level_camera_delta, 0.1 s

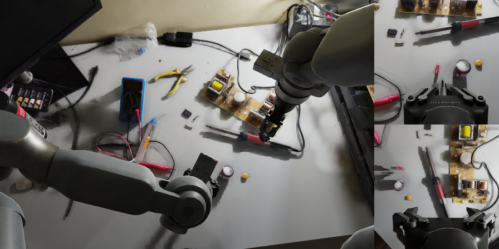R 211 870 313, -2 100 -6, 55 6 83, 101. L 51 978 206, 19 92 36, 88 0 -47, 14. Camera 999, 0 94 34, 100 0 0

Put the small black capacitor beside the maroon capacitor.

R500500500500500500501 L496465500500501500541
